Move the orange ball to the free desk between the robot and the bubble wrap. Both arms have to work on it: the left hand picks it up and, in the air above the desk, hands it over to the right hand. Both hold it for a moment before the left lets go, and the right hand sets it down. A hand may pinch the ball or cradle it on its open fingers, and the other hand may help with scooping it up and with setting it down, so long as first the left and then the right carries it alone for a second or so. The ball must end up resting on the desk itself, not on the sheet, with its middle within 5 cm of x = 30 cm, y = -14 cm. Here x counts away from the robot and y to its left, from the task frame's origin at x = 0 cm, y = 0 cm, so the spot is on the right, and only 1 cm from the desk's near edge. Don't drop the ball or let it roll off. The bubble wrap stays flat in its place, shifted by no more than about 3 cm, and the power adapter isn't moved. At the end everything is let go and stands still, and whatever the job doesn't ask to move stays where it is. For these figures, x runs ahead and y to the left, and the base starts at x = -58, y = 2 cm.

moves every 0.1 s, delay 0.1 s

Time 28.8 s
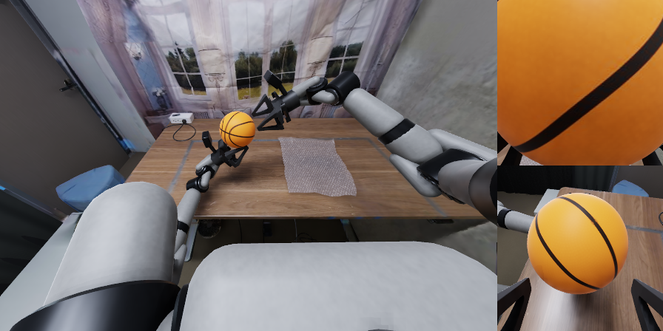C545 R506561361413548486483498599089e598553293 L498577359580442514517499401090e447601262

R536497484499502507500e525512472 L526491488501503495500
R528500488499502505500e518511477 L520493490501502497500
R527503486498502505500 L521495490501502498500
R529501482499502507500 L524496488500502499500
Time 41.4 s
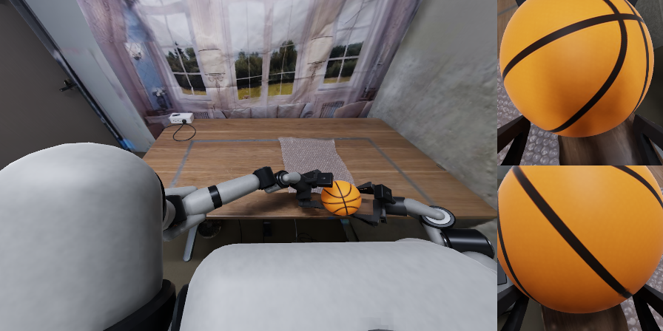C545 R589620321427554542531471591089e596591213 L570618325585550485468528409090e451580289

R499503502502500498500e491508503 L503504499
R500504502e490509503 L503503499
R499503502 L503502500
R498501503 L503500500
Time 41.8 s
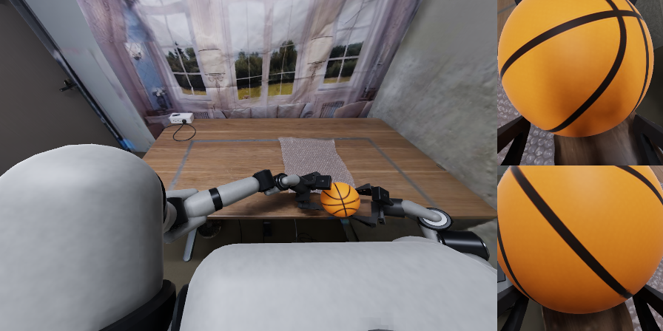C545 R590622321428555543531470590089e594593214 L571621325586549485468529410090e452581288

R499500502 L502499500
R499499502 L502498500
R499499502 L502498500
R499499502 L502498500
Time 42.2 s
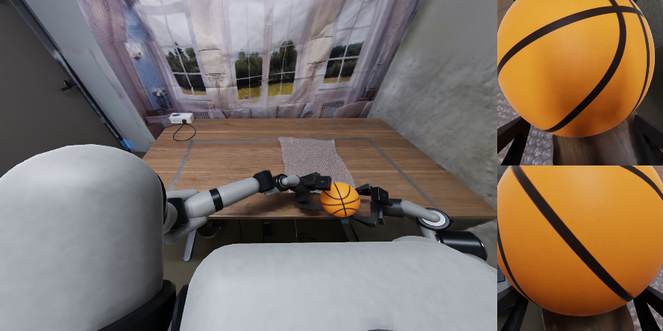C545 R589622321428555543530469590089e594593214 L571621325586549485468529410090e452581288

R499499502 L501497500
R499499502 L501498500
L501498500
L501498500
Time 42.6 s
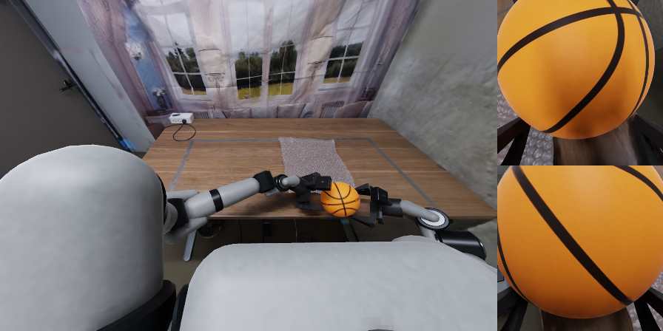C545 R589622321428555543530469590089e594593214 L571621325587548485468529410090e452581288

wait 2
R501498499 L498497501501499500500
R503497498 L496496501
R506494496 L493494502
R509492494 L490493503
R515487490 L481490504501500500500
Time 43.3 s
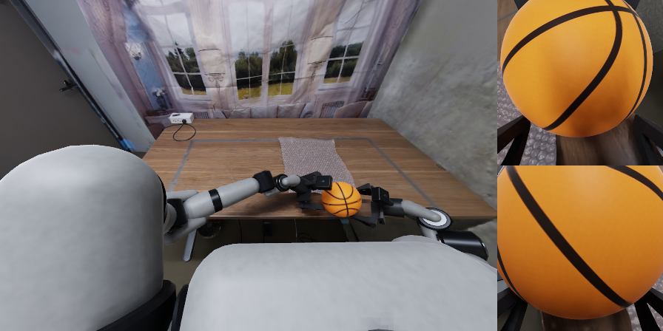C545 R590621321429555543530468590089e594593214 L571619325587547486469531410090e451581287

R519484486 L475485506
R521485485 L472486507
R517489486 L475489505
R514491488 L480490503
